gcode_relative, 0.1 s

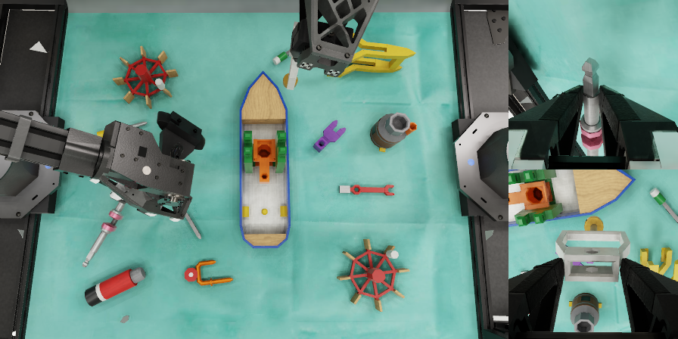R 110 -55 286, 3 25 -97, 99 -14 0, 39. L -60 228 63, 1 59 -81, -38 -74 -55, 11. Camera -133 2 687, 19 1 -98, 1 -100 -1

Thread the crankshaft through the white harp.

T1 G91 G1 X-12.8 Y5.8 Z0.0 A0.1 B0.0 C0.9 S23.0
T2 G91 G1 X3.2 Y-1.7 Z3.0 A-0.1 B0.0 C4.3 S0.0
